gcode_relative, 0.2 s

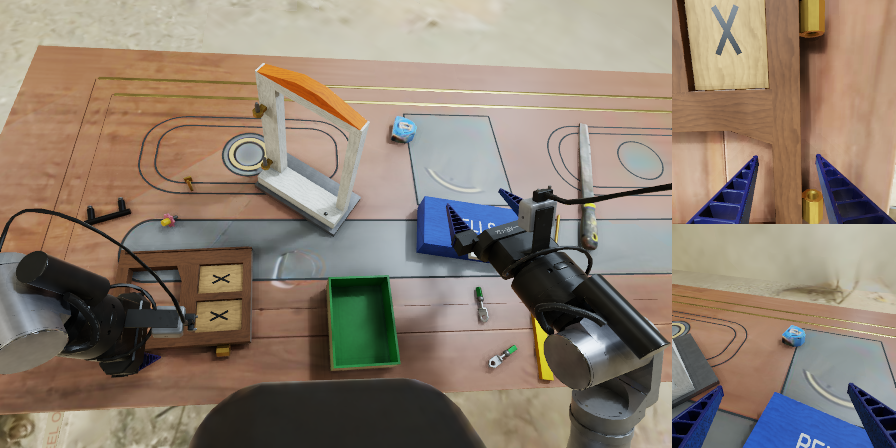R 441 -317 190, 93 25 -26, 27 -96 4, 103. L 245 240 25, -1 -26 -97, -100 -4 2, 50. Camera 141 -7 723, 43 -10 -90, -5 -99 9

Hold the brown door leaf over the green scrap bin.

T2 G91 G1 X-0.4 Y-1.3 Z-4.4 A0.0 B0.0 C0.0 S45.8
